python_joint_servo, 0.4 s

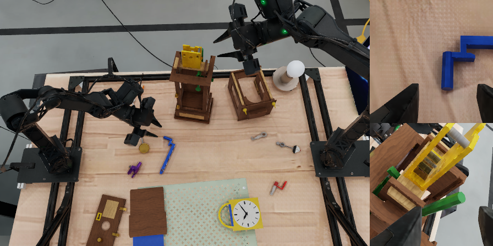R joints -40 92 100 -47 -27 -58, 227 -78 360, 10 82 -56, 83 24 51, 34. L joints 36 96 36 2 36 47, 117 133 51, -21 -69 -69, -94 34 -6, 35. Camera -287 1 1009, 41 3 -91, -1 -100 -4
right.servo_j([-0.706, 1.607, 1.746, -0.812, -0.476, -1.019])
right.gripper.move(0.034)
left.servo_j([0.633, 1.667, 0.632, 0.027, 0.624, 0.822])
left.gripper.move(0.035)

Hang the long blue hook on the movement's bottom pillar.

left.servo_j([0.662, 1.734, 0.689, -0.053, 0.670, 0.906])
left.gripper.move(0.034)
